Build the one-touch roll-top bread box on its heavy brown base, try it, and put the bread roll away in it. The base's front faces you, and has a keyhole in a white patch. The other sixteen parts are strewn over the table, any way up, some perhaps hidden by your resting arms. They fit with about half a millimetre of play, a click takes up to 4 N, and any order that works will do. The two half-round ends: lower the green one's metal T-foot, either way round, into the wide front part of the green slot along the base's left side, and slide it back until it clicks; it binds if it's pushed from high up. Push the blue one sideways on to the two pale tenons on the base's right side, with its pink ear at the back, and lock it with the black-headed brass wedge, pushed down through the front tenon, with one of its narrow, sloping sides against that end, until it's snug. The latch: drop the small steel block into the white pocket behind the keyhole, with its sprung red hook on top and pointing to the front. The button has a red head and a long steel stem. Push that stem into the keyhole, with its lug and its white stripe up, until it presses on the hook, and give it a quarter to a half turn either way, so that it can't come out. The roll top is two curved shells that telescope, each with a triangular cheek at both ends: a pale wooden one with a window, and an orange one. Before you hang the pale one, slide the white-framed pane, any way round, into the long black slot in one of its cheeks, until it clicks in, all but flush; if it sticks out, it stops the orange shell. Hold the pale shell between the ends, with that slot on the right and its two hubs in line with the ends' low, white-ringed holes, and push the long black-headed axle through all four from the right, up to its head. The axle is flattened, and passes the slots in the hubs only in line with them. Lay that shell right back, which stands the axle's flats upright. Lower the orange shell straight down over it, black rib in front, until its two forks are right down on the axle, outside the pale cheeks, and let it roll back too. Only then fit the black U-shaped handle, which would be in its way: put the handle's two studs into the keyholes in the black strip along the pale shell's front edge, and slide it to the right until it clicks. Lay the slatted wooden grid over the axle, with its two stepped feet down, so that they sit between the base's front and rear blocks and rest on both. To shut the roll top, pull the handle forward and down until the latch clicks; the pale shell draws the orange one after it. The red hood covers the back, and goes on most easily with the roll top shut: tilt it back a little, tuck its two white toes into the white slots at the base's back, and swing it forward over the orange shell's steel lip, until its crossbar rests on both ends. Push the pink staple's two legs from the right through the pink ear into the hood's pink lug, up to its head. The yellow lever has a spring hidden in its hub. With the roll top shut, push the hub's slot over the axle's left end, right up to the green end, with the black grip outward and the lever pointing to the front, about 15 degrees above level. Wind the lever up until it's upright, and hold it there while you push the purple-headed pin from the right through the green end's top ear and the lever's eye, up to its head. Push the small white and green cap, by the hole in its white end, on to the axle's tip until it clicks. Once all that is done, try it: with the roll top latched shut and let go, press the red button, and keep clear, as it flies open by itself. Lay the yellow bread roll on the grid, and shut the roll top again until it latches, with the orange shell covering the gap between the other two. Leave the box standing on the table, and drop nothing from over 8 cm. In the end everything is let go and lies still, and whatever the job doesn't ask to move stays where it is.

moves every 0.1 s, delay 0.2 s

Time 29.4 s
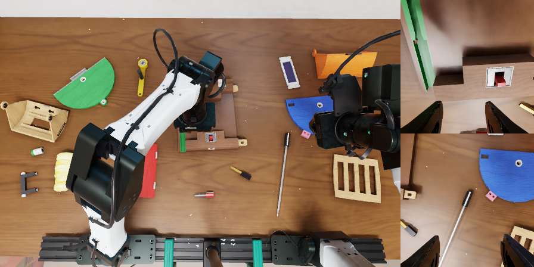C571 R566639302494590542598498518048 L498675311507599490600493499035

R471523497497482500500 L463460504507513486500
R469523496497480500500 L464464500507514485500
R472522495497482500500 L470468497507514487500
R471523493498481500500 L470468495510514486500
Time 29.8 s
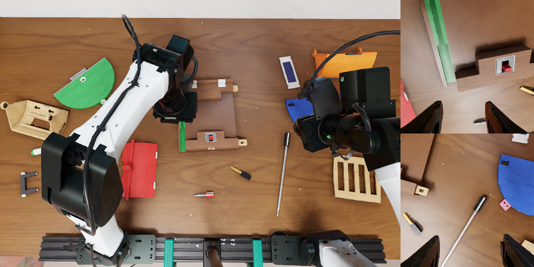C571 R558643303487590541594498534048 L488666314520598491597479491035

R468525491498480500500 L469467493512515485500
R473522491498482500500 L474470492511512488500
R472524488497481500500 L474470492514513487500
R469525487498479500500 L474470489516513487500
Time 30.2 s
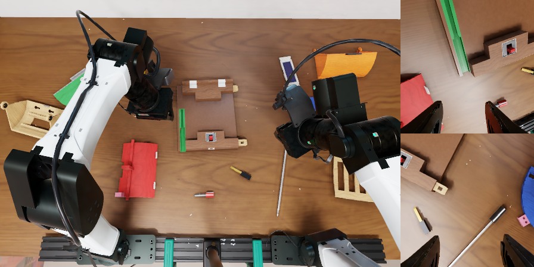C571 R548649302480591537585498552048 L477659314534594493592466481035

R475522487498483500500 L478474490514511489500
R475523484497482500500 L479473489516511490500
R472525483498480500500 L479473487518512489500
R476522484498483500500 L482477488515509491500
